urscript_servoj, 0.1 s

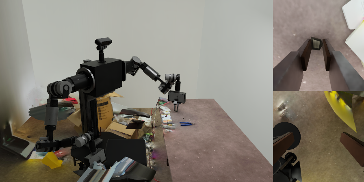R joints 105 -66 -89 -103 25 105 8, 465 -478 -213, 21 1 -98, -4 -100 -2, 74. L joints -145 -80 144 -90 -52 114 20, 636 298 21, 0 0 -100, -99 -17 0, 17. Torso joints 456. Base. Camera 1370 -1315 830, -55 76 -34, 81 58 0
servoj([1.8354, -1.1571, -1.5586, -1.7928, 0.4404, 1.8267, 0.1313]) # right
rq_move(0) # right
servoj([-2.5329, -1.3940, 2.5125, -1.5711, -0.9129, 1.9868, 0.3487]) # left
rq_move(196) # left
set_torso([0.456])
set_base([0.000, 0.000, 0.0000])

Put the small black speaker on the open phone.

servoj([-2.5389, -1.4114, 2.4805, -1.5715, -0.9042, 2.0237, 0.3552]) # left
rq_move(214) # left
set_base([0.000, 0.000, -0.0005])
